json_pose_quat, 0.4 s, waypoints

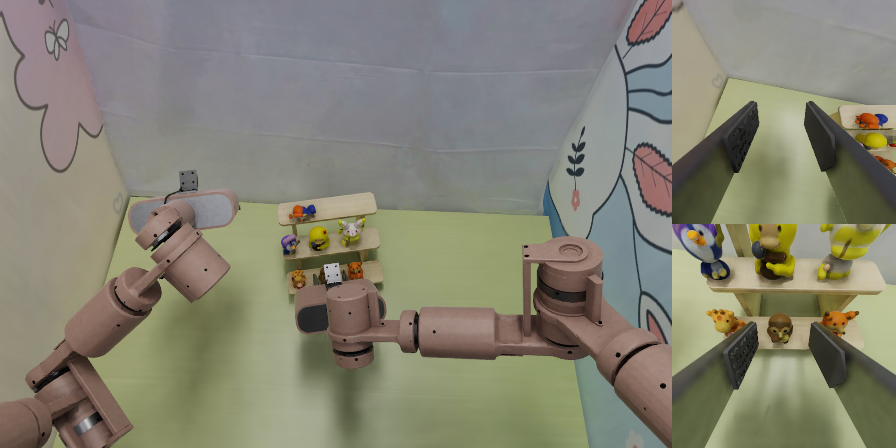R 515 12 97, 69 14 -71, 19 -98 0, 49. L 580 242 265, 63 11 -77, 18 -98 1, 43. Camera 52 -15 1062, 52 2 -85, 3 -100 0
{"right": {"position": [0.515, 0.012, 0.097], "rotation": [0.037, -0.921, -0.090, -0.378], "gripper": 0.049}, "left": {"position": [0.580, 0.242, 0.265], "rotation": [0.026, -0.936, -0.084, -0.340], "gripper": 0.043}}

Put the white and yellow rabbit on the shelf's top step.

{"right": {"position": [0.544, -0.025, 0.165], "rotation": [0.038, -0.920, -0.090, -0.380], "gripper": 0.050}, "left": {"gripper": 0.044}}
